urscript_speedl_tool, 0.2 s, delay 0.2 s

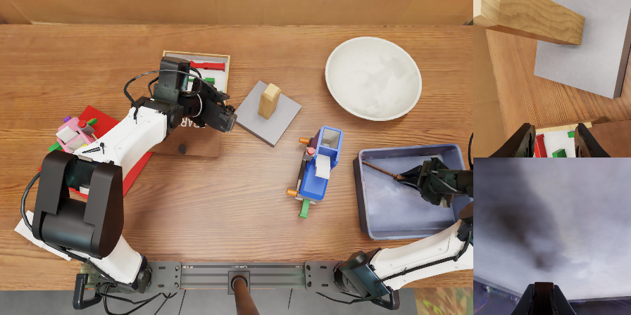R 454 785 187, -45 86 24, -44 2 -90, 11. L -27 695 370, 63 65 42, -30 71 -64, 24. Camera 816, 1 95 30, 100 -1 0

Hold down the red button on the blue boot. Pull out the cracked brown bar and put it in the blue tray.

speedl(in_tool([-0.001, -0.001, -0.001, 0.00, 0.00, 0.00]), a=5) # right
rq_move(255) # right
speedl(in_tool([-0.122, -0.026, 0.013, -0.34, -0.50, -0.37]), a=5) # left
rq_move(193) # left
